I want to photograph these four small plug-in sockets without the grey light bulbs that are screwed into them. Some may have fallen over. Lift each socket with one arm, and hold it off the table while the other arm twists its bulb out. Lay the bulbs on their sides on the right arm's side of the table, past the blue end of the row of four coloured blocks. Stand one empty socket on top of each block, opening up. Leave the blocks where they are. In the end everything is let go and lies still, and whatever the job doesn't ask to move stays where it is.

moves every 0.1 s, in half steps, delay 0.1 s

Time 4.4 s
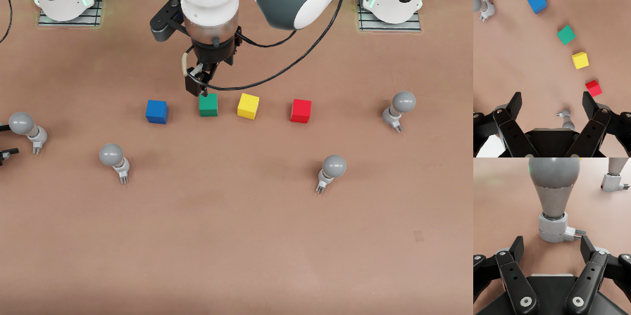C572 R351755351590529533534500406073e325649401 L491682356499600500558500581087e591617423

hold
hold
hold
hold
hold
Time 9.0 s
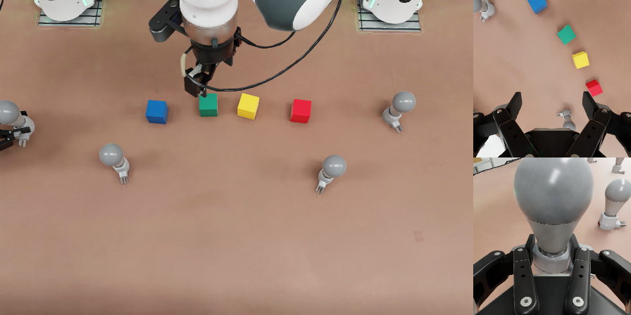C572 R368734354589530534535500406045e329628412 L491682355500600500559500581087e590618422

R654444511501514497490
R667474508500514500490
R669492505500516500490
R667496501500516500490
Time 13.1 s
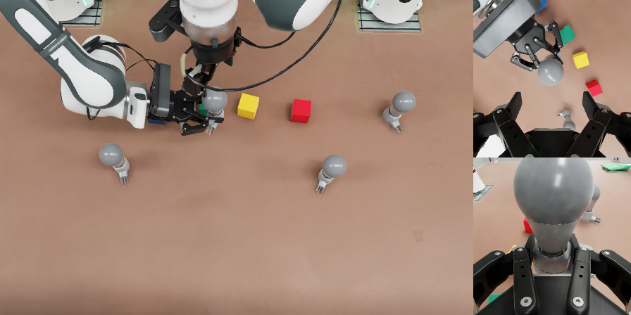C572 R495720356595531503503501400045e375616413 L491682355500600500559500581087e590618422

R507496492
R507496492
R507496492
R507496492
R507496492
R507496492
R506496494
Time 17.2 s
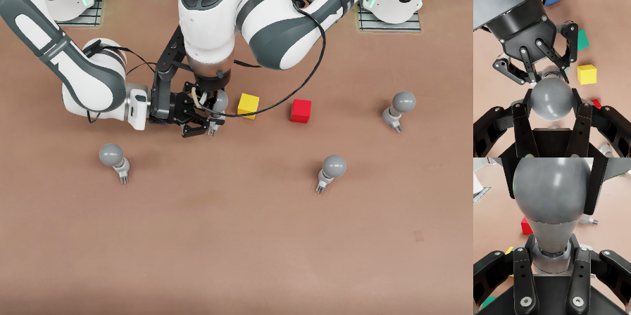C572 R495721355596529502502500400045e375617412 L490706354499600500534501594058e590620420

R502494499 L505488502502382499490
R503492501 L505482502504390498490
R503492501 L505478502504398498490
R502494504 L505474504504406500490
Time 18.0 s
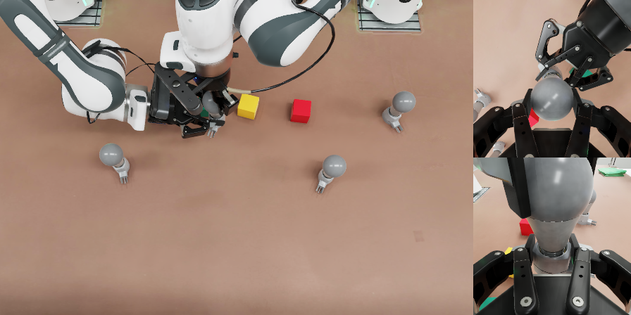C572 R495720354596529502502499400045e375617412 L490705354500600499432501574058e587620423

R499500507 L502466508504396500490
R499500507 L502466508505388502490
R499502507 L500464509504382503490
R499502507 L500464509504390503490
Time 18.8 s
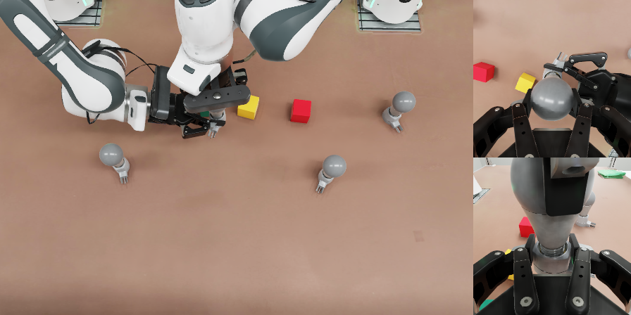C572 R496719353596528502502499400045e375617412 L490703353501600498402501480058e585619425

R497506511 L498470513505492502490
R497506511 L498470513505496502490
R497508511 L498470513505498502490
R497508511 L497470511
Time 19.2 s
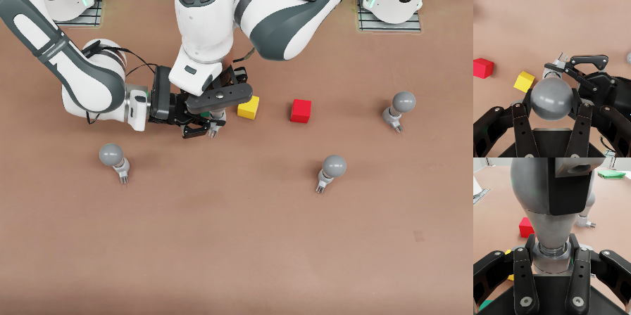C572 R496719353596528502502499400045e375617412 L490703353501600498403501476058e585619426

R496508509 L497470511
R496508509 L497470511
R496508509 L497472511
R496508509 L497472511
R496508509 L497474511
R493508508 L497478511
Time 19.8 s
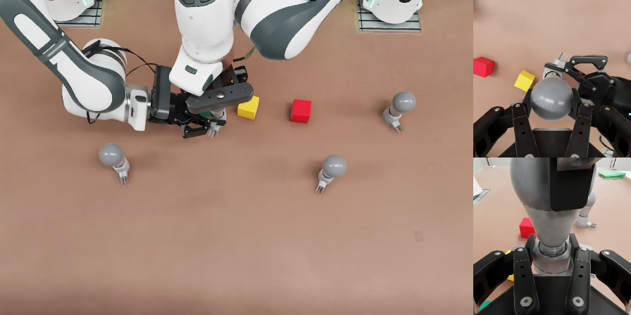C572 R496719354596528502502499400045e375617412 L490702353501600499403501476058e585619426

R495508507 L497478511
R496506505 L498482508
R496504502 L497486506
L497490506
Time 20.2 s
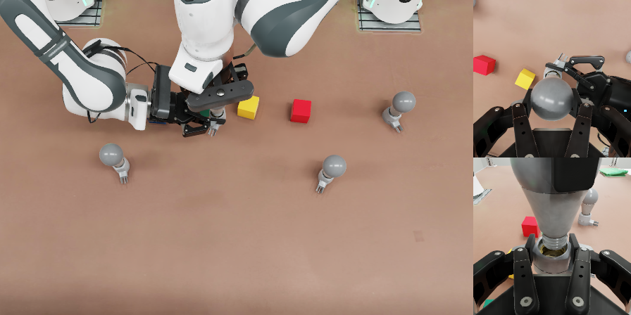C572 R496720355596528503503501400045e375617412 L490700354501600499403501475058e585619426

R498498496 L495494507
R498498496 L494496506
R498498496 L494498506
R498496496 L496496505
R498496496 L496498505
R499496498 L494498506
R499496498 L494498506
R499496498 L494498506
R499496498 L494498506
R499496498 L494498506
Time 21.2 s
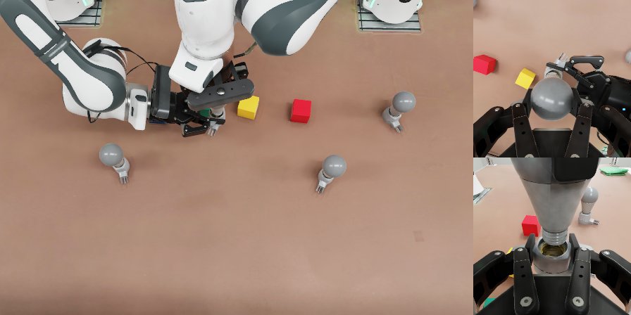C572 R496720355596529502502501400045e375617412 L490700354501600500403501475058e585619426

R499496498 L496498505
R499496498 L496498502
R499496498
R499496498
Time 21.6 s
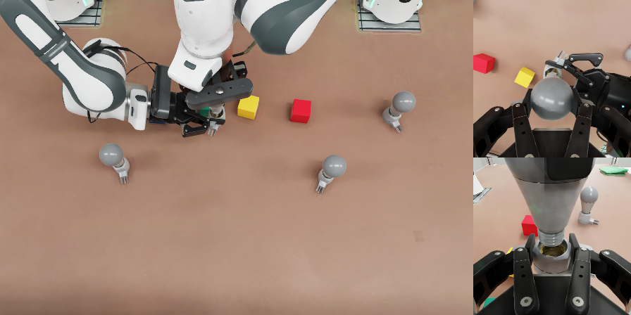C572 R495720355596529502502501400045e375617412 L490699355501600500403501475058e584619427

R499496498
hold
hold
hold
hold
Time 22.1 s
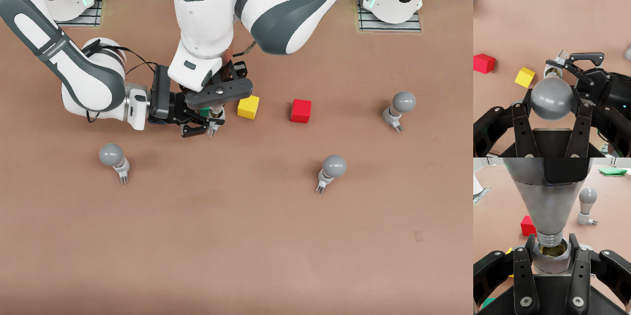C572 R495720354596529502502500400045e375617412 L490699354501600500403501476058e584619427

hold
L500476500
L499450503
L486444544489516501490
L470450587479532503490
L462476630471546502490
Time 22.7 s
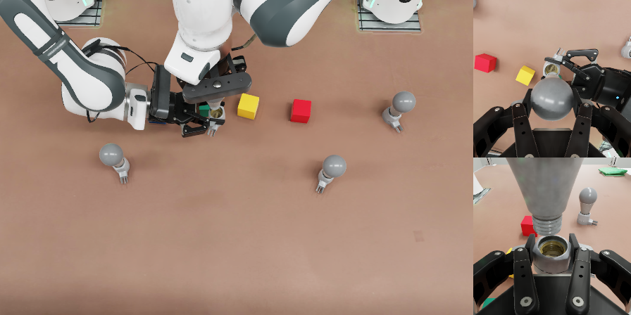C572 R495720354596529502502500400045e375617412 L488694356499600499402499480058e585617429

L466502654463552500490
L471524655456556499490
L475536649453556501490
L461548629448556506490
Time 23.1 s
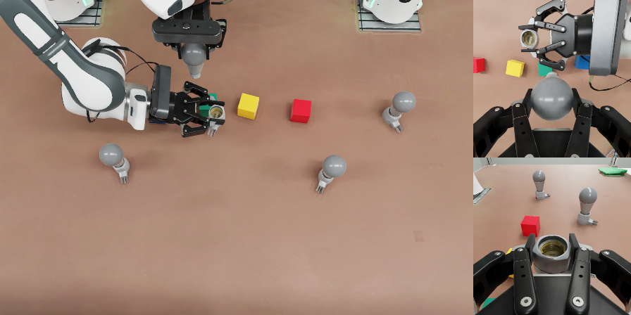C572 R495720354596529502502500400045e375617412 L477692379495599485400496505058e587609440

L446554614446554509490
L425564587441546514490
L406570570442540519490
L388576546443534525490
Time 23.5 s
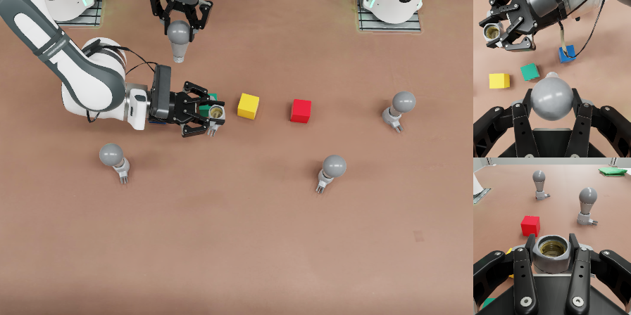C572 R495720354596529502502500400045e375617412 L466699395484591461406497533058e587606448

L371586528447532527490
R494504522500494500490e506492511 L357596510447528529490
R486508542500490500490e503488514 L347600500450526530490
R475514578500480500490 L335598495451526532490
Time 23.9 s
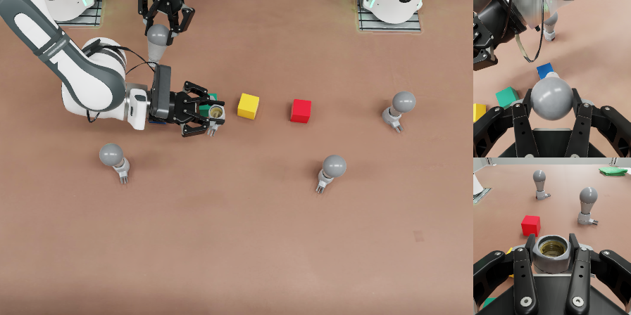C572 R495720355596529503503501400045e375616413 L451710397467572439412499547058e578612450

R462518605498472501490 L330596494453526531490
R455524616497470499490 L335598495457524530490
R449530615497470499490 L343600497461522528490
R458546589496476497490 L363604496468518525490
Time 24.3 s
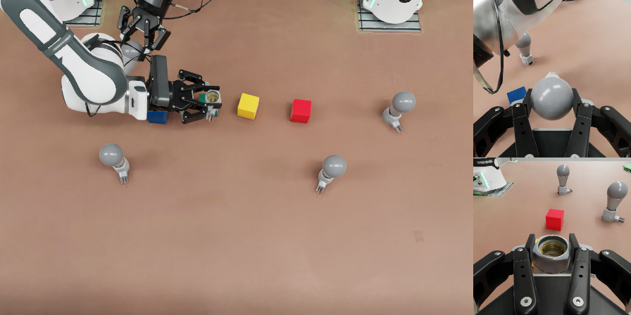C572 R492724368595530513513502401045e374615414 L433721395453552429416500555058e563626451

R467560564494482497490 L377608497472516520490
R481562536495488496490 L398614497483514514490
R494564517496492493490 L416616496491512512490
R503554505496496493490 L432606497496510509490
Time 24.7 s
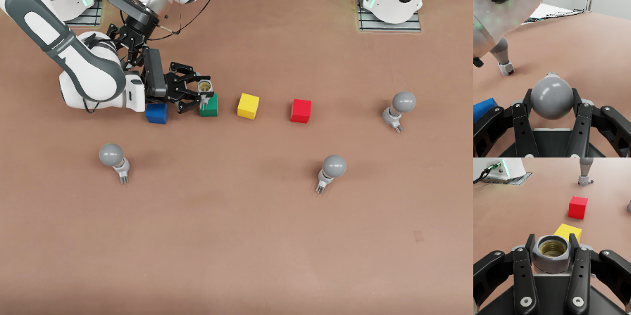C572 R486732380592532522523502403045e373615413 L416737393445536424420503559058e551650453

R508546498496496493490e514538463 L445592496498508508490
R511530494496496493490 L458572498499506507490
R514518492494496494490 L467556498500506504490
R516508491494496494490 L477538499500506504490
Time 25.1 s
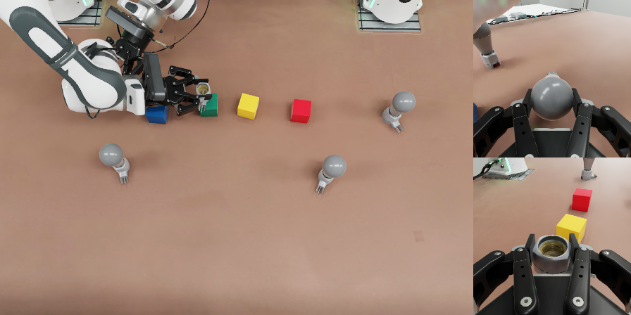C572 R485738381592531523523503403045e373619410 L410749392444533424420502560058e547666452

R515506494494496494490 L484526500501506502490
R513506495494496494490 L488522500503506501490
R511508496494498494490 L493520499
R511508494494498494490 L496522500504506498490
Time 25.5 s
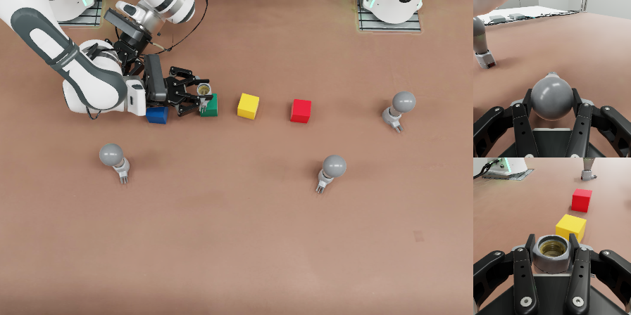C572 R485738381592531523524503403045e373619410 L408750392443531424420501560058e547671452

R511508494494498494490 L498526501504506498490
R511508494494498494490 L499528503504506498490
R511508494495498496490 L497528504504506500490
R511508494495498496490 L497528504504506500490
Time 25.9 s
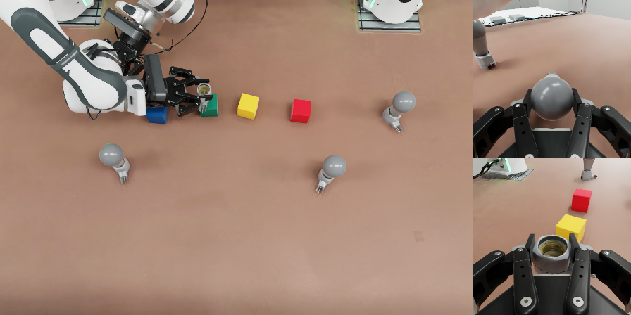C572 R485738381592531523524502403045e373619410 L408749392443531424420501560058e547671452

R511506496497498495490 L497528504504506500490
R511506496497498495490 L497528504504506500490
R511506494497498495490 L497528504504506500490
R511506494 L497526504504504500490
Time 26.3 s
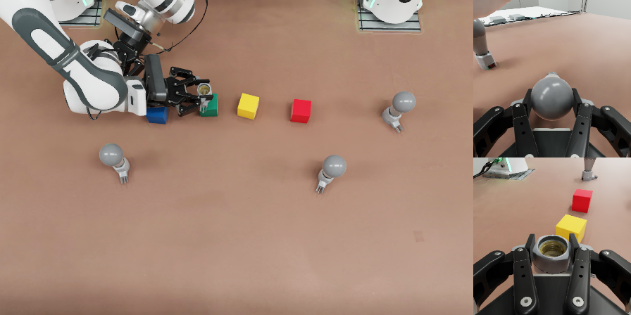C572 R486738381592531524524502403045e374619410 L408750392443532424421501561058e547672452

R511506494 L496518502
R509506495 L496510502
R509506495 L496502505
R509506495 L494500506
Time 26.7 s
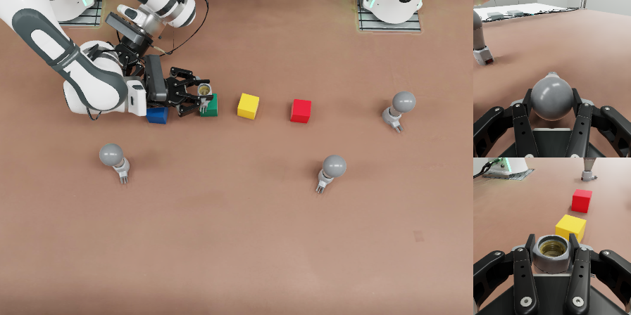C572 R486738381592531523524502403045e374619409 L408753392442533425421501561058e547673451

R509506495 L496500505
R509506495 L496500505
R507506496 L497502504
R506506499 L497502504
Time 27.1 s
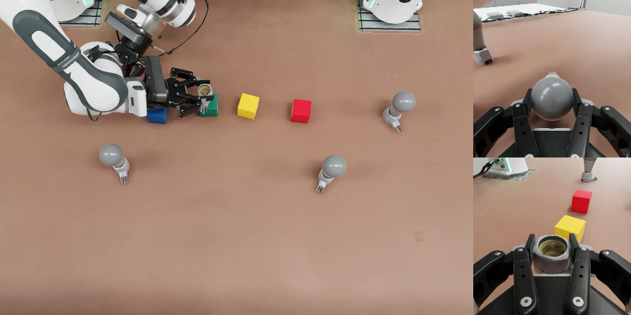C572 R486738380592530524525501403045e374620409 L408752392442533425421501561058e547673451

R504502498 L497502504
L497502504
L497502504
L497502504
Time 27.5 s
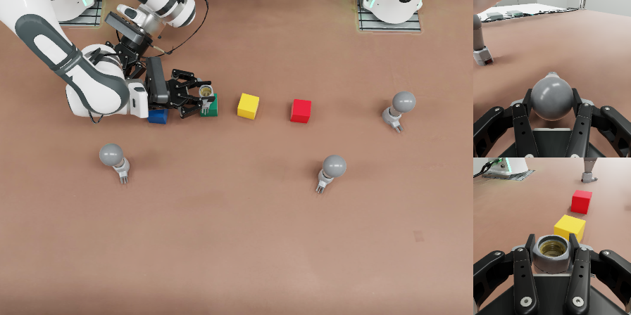C572 R487739380593529524525500403045e375621408 L408752392442533425421501562058e547673451

hold
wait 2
R501506502 L499510503
R504514503 L498520505
R505518504 L498522505
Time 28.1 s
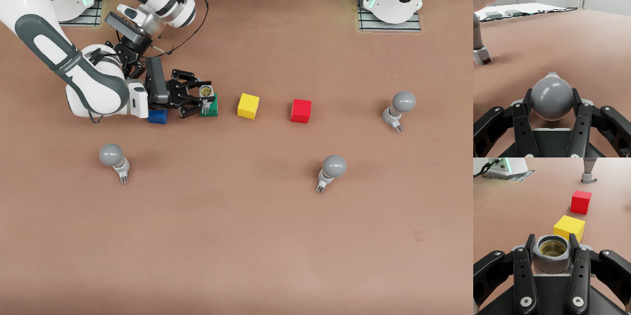C572 R487739380593529524525500403045e375621408 L408753392442533426421500562058e547674451

R506518503 L497522504
R505514502500502500528 L498512501498500501519
R505510497500502500528 L498508501500500500519
R504506495500502500528 L501506502500500500519
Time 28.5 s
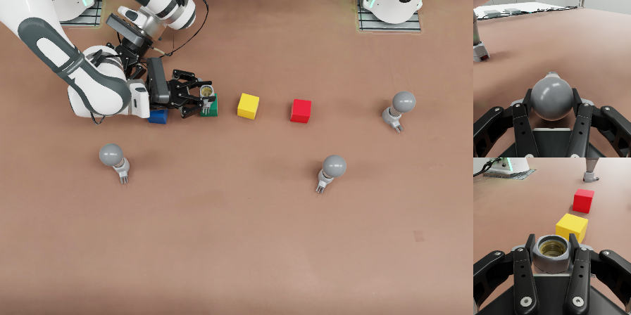C572 R487741381593529525526500403048e375622407 L407755393441533426422500562061e547676451

R504504495501502502522 L501506502500500500513
R503504496501502502511
R503506496
R502506499
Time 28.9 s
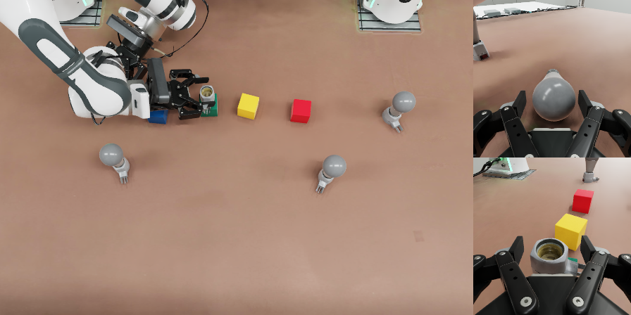C572 R487741381593529525526500403073e375622407 L407756393441533426422500562077e547677451

R502506499
R502506499
R502506499
R502506499
R501506497
R493480495
R484456493
R465408487 L503476505
R447364483 L508452510
R411350471 L520408516502500499500
R380358468501498506500 L538370523504500495500
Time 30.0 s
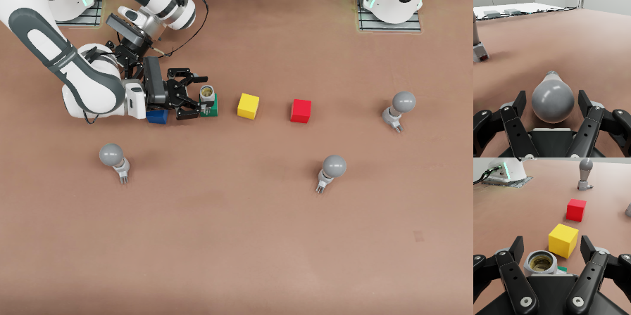C572 R486731376594526523525499403073e374618412 L407754393441532426422500562077e547675451

R353394458500496509500 L576358522514502483500
R341428448502496508500 L615360519524502473500
R340464438503498505500 L657382511536504462500
R345484430506498503500 L689404503543502453500
